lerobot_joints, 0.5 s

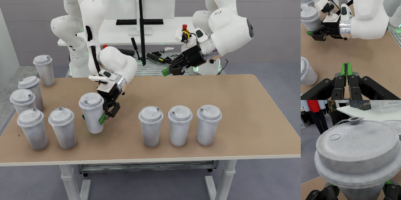R joints 33 29 -6 -109 -107 127 141, 725 -219 95, 87 -43 -26, -44 -90 0, 68. L joints -23 21 13 -94 -63 103 111, 605 68 225, -14 -81 -57, -98 17 0, 0. Camera 1487 -26 729, -81 3 -58, 4 100 0
{"right_j1.pos": 32.8, "right_j2.pos": 28.9, "right_j3.pos": -6.2, "right_j4.pos": -109.1, "right_j5.pos": -106.5, "right_j6.pos": 127.0, "right_j7.pos": 141.0, "right_grip.pos": 84, "left_j1.pos": -23.2, "left_j2.pos": 20.9, "left_j3.pos": 13.5, "left_j4.pos": -93.8, "left_j5.pos": -63.2, "left_j6.pos": 102.9, "left_j7.pos": 111.3, "left_grip.pos": 0}

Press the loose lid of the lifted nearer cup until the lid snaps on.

{"right_j1.pos": 31.0, "right_j2.pos": 38.6, "right_j3.pos": -6.2, "right_j4.pos": -97.3, "right_j5.pos": -102.8, "right_j6.pos": 127.2, "right_j7.pos": 138.2, "right_grip.pos": 36, "left_j1.pos": -22.8, "left_j2.pos": 21.0, "left_j3.pos": 13.8, "left_j4.pos": -93.7, "left_j5.pos": -63.0, "left_j6.pos": 102.2, "left_j7.pos": 111.8, "left_grip.pos": 0}
